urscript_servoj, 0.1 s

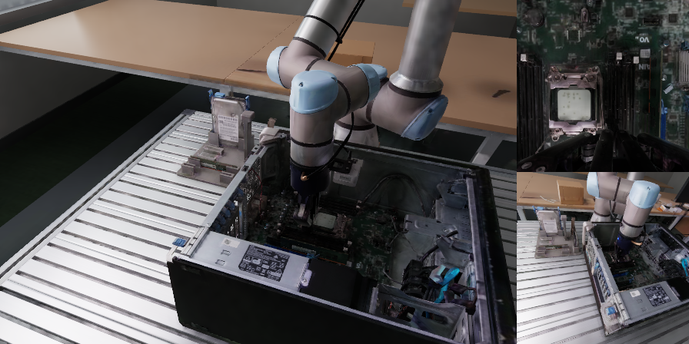R joints 64 -91 138 -138 -88 65, 383 -24 46, 0 5 -100, 100 0 0, 2. Camera 960 83 604, -76 -28 -59, -35 94 1
servoj([1.1207, -1.5841, 2.4164, -2.4011, -1.5339, 1.1275])
rq_move(249)

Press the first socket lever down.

servoj([1.1219, -1.5985, 2.4099, -2.3771, -1.5331, 1.1290])
rq_move(250)
